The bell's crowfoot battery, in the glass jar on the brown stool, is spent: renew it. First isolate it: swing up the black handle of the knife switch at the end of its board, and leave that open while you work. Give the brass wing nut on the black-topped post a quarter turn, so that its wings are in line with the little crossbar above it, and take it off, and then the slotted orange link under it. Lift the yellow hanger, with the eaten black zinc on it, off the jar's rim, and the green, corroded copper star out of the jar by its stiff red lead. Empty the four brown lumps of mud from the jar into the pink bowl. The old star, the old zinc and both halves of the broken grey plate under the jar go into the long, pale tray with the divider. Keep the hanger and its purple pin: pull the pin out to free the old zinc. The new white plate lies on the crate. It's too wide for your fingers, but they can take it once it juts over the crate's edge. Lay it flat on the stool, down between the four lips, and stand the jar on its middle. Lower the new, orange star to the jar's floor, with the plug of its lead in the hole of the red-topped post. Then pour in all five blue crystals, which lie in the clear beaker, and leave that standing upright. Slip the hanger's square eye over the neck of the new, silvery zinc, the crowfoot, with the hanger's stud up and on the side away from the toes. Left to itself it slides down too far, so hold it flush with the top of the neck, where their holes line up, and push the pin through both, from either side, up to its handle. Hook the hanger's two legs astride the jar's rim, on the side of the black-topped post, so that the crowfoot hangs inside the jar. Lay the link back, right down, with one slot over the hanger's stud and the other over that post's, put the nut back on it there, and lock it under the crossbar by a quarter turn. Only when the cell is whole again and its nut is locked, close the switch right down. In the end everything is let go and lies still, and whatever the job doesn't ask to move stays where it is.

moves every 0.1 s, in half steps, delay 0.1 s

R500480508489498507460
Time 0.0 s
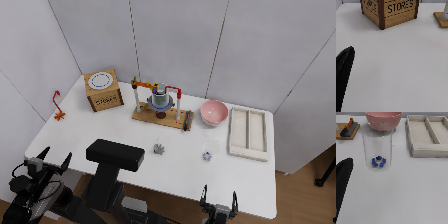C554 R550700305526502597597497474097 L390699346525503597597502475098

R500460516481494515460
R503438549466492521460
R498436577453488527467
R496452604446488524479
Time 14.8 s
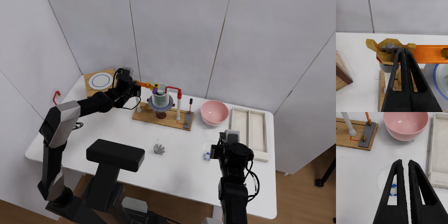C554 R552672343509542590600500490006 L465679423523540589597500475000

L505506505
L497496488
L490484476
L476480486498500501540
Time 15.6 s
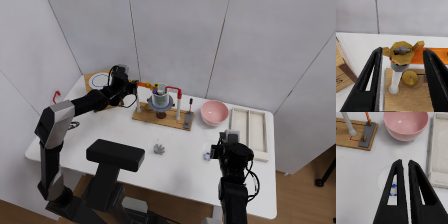C554 R552672343509542590600500490006 L460675421522540589597499477049

L500504500500500500507
L501504502
L501506502
hold
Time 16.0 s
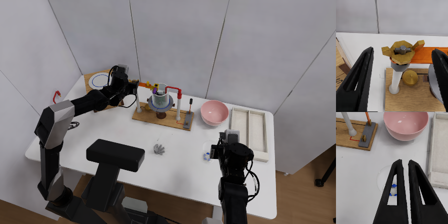C554 R552672343509542590600500490006 L460675421522540589597499476061

hold
L504508509500488500500
L511516518500476500500
L518526522498472501500
L519528524499472502500
L512516515501484502500
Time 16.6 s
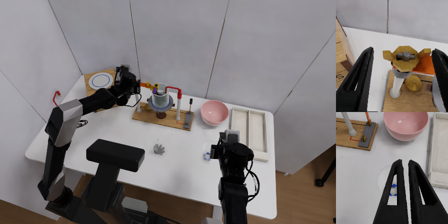C554 R552672343509542590600500490006 L461678426504541591600500496061

L510506506
L502498499500500500460
L500494500499500498460
L502496499499500498460
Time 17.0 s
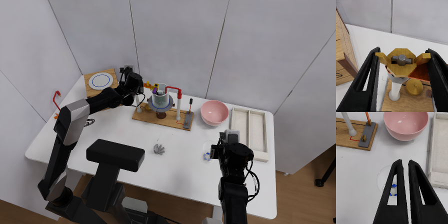C554 R552672343509542590600500490006 L462680426502541591600501497048

L502496499501500498460
L500498500502500499460
hold
hold
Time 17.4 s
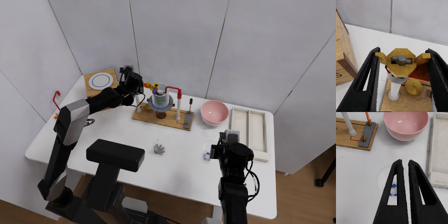C554 R552672343509542590600500490006 L462680426502541591600500498048

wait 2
L498496501500506500490
L496496501500512500490
L496496501499514498490
L494496502499514498490
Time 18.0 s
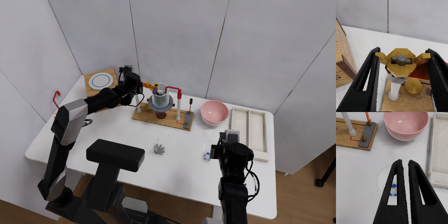C554 R552672343509542590600500490006 L462680426507541591600500492048

L496498501500514500490
L496498501500514500490
L496498501500514500490
L498500501500516500490
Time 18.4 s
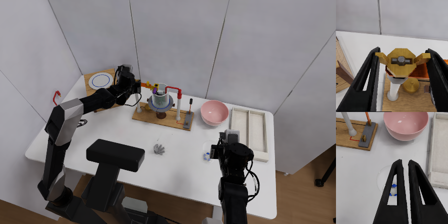C554 R552672343509542590600500490006 L462679426519541589598499480048

L496496501500508500490
L496490501
L498490501
L499488502
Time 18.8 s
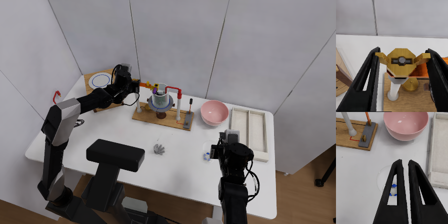C554 R552672343509542590600500490006 L462677426522541589597499476048

L497488503
L499494502
L501496502
L499498502
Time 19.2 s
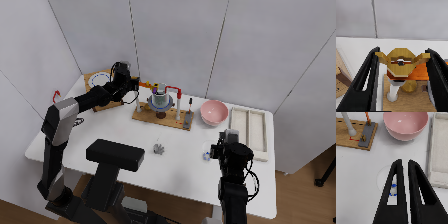C554 R552672343509542590600500490006 L462675426522541589597499476048

L499494502
L499492502
L499494504
L499500504
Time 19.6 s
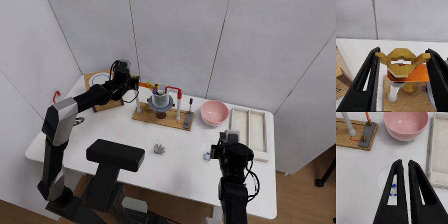C554 R552672343509542590600500490006 L462672426522540589597499476048

L499506502
L499508502
L499508502
L498508501
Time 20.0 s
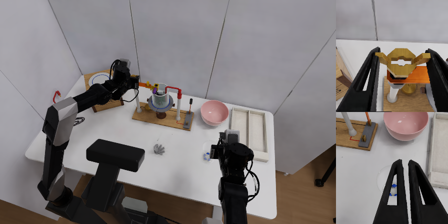C554 R552672343509542590600500490006 L462672426522540589597499476048

hold
hold
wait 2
L483492482490502511490
L468484465480502520490
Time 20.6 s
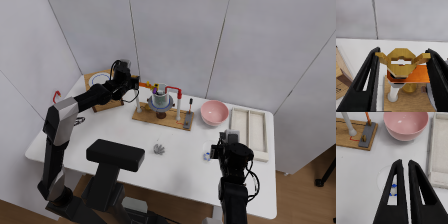C554 R552672343509542590600500490006 L461675425520545587597502476048

L456502443479498522490
L453530430480494520490
L464580435488490511490
L481604451501488502490
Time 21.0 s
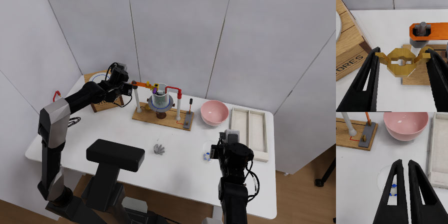C554 R552672343509542590600500490006 L453677416512556582597511479048

L487622458506488498490
L487624460507490496490
L488626462509490496490
L488622464509488496490
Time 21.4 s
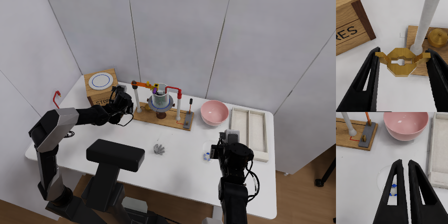C554 R552672343509542590600500490006 L450702408504549587599508490048

L491626465509488494490
L490632463507488496490
L491624465506488498490
L494614469506490498490
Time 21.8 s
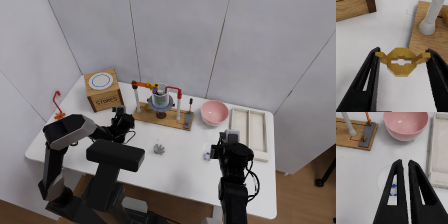C554 R552672343509542590600500490006 L448725402498542591600502501048

L497586480
L497566490
L499540498
L500530500
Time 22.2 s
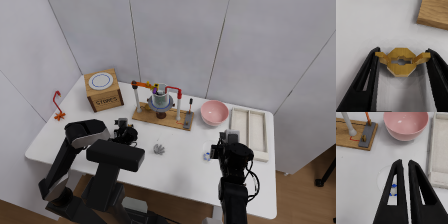C554 R552672343509542590600500490006 L448738400496541591600502503048

L499518498
L499510498
L497510497
L497510497
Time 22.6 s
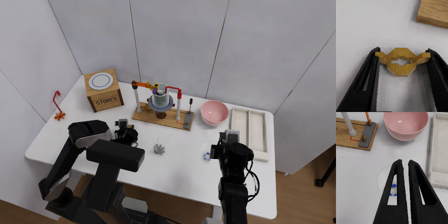C554 R552672343509542590600500490006 L448739400496540592600501504048

L497510497
L497510497
L497510497
L497510497
L497508497
L497508497499502502514
L498508499498502501514
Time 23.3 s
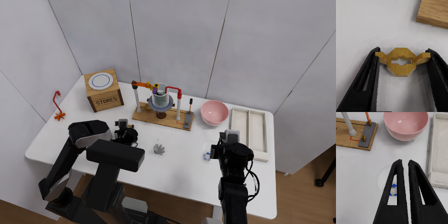C554 R552672343509542590600500490006 L448739400496540592600500504048

L498508499498500501511
hold
hold
hold
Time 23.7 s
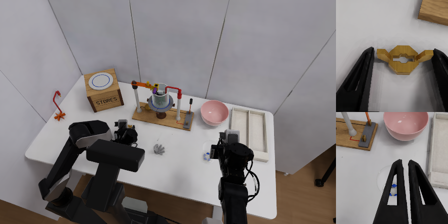C554 R552672343509542590600500490006 L448739400496540592600500504060

hold
L503480487
L504458476
L510432477500514508500
L517410487503524512500
L519398509507536517470
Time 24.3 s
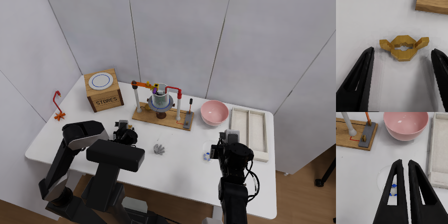C554 R552672343509542590600500490006 L448733395500544590599511494060

L520400522509548527470
L511398528520546528482
L509392527528544528500
L513396526534544528500
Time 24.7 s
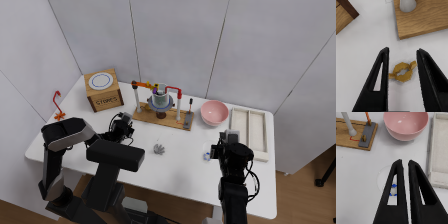C554 R552672343509542590600500490006 L452720398520543588586535463031

L514396529538542527500
L517404533540540527500
L518408537543540528500
L522414544544538528500
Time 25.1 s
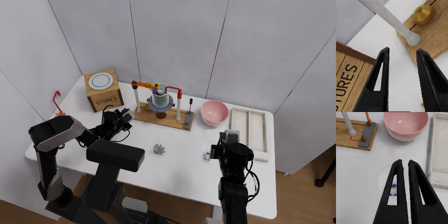C554 R552672343509542590600500490005 L457705402544530584551569448030

L523418548546536527500
L521420548552530526500
L517424547554526525500
L513426542559524526500
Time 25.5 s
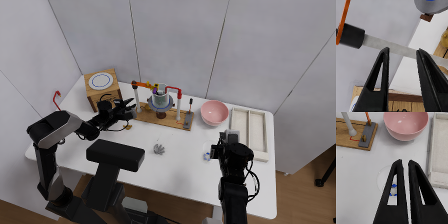C554 R552672343509542590600500490006 L462695409559519578523589461030

L506424540562522525500
L502434531550514518500
L496446524538508511500
L497456511523504502500
